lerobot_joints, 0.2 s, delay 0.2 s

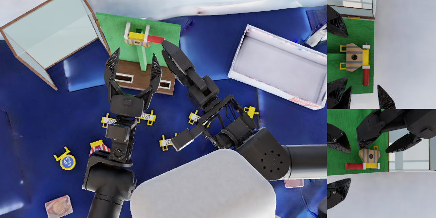R joints -29 -50 80 -137 59 52 2, 446 -15 319, 87 49 -1, 1 0 100, 55. L joints 14 9 -21 -102 0 -25 5, 467 51 279, 90 -30 30, -32 -95 0, 81. Camera 151 33 1132, 18 -3 -98, -15 -99 0
{"right_j1.pos": -29.1, "right_j2.pos": -50.0, "right_j3.pos": 79.7, "right_j4.pos": -137.2, "right_j5.pos": 59.0, "right_j6.pos": 52.2, "right_j7.pos": 2.1, "right_grip.pos": 59, "left_j1.pos": 14.3, "left_j2.pos": 8.7, "left_j3.pos": -21.2, "left_j4.pos": -102.2, "left_j5.pos": 0.1, "left_j6.pos": -25.5, "left_j7.pos": 4.9, "left_grip.pos": 88}

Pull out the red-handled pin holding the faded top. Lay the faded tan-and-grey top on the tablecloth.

{"right_j1.pos": -31.3, "right_j2.pos": -47.2, "right_j3.pos": 78.6, "right_j4.pos": -134.1, "right_j5.pos": 57.5, "right_j6.pos": 51.1, "right_j7.pos": 2.9, "right_grip.pos": 30, "left_j1.pos": 9.2, "left_j2.pos": 12.2, "left_j3.pos": -25.2, "left_j4.pos": -101.5, "left_j5.pos": 2.4, "left_j6.pos": -23.5, "left_j7.pos": 9.4, "left_grip.pos": 88}
